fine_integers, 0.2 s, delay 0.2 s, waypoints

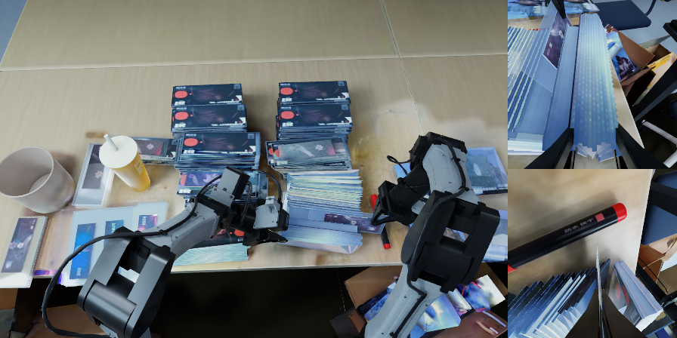R 304 -314 66, -26 40 -88, -92 16 35, 1. L 281 -80 75, -15 -83 -53, -99 16 2, 34. Camera 28 -12 881, 47 0 -88, -3 -100 -1
30435,-31364,6621,-18539,23639,7575,102,28104,-7983,7488,14614,-17004,7826,3403

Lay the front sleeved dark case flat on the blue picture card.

29445,-33324,13563,-17664,22223,3356,0,28167,-7953,7554,14617,-16955,7794,2685
